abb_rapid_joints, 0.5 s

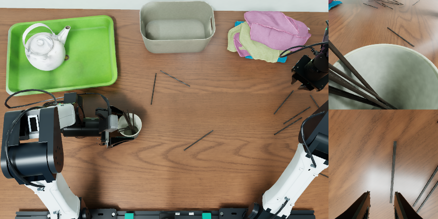R joints -22 131 117 -75 -1 20, 414 -422 93, 2 2 -100, -68 -74 -3, 21. L joints 6 114 48 -37 76 103, 274 118 63, 6 -97 -23, -100 -6 0, 66. Camera 44 39 904, 33 -3 -94, -1 -100 3
T_ROB_R: MoveAbsJ [-22.3,131.1,117.3,-75.5,-1.3,19.5], vmax, fine, tool0;
T_ROB_R: g_MoveTo 21.3;
T_ROB_L: MoveAbsJ [5.6,114.5,48.1,-36.7,76.5,103.1], vmax, fine, tool0;
T_ROB_L: g_MoveTo 66.4;

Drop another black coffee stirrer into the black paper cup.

T_ROB_R: MoveAbsJ [-22.8,130.9,115.1,-73.6,-0.3,19.2], vmax, fine, tool0;
T_ROB_R: g_MoveTo 22.3;
T_ROB_L: g_MoveTo 65.5;
